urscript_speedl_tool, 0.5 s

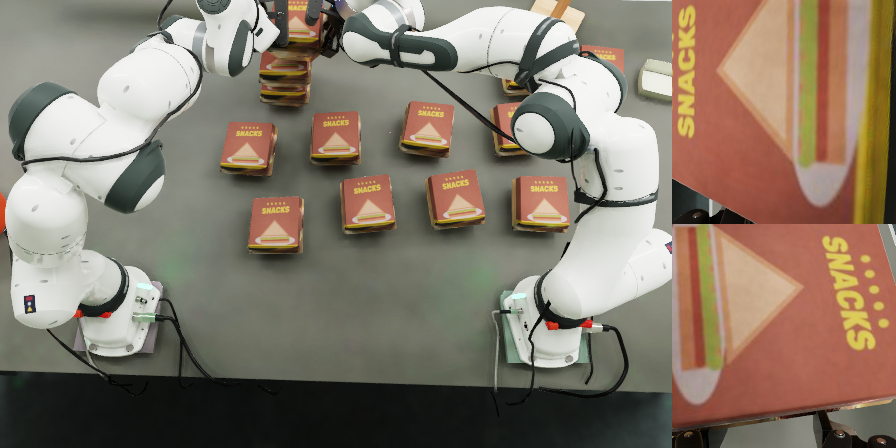R -31 1004 842, -38 89 23, 18 -17 97, 64. L -177 1001 873, 15 85 51, 1 51 -86, 24. Camera 1242, 0 94 33, 100 0 0

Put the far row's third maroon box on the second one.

speedl(in_tool([0.006, -0.022, 0.050, -0.01, 0.00, 0.00]), a=5) # right
rq_move(73) # right
speedl(in_tool([-0.037, 0.033, 0.036, 0.00, 0.00, 0.01]), a=5) # left
rq_move(188) # left
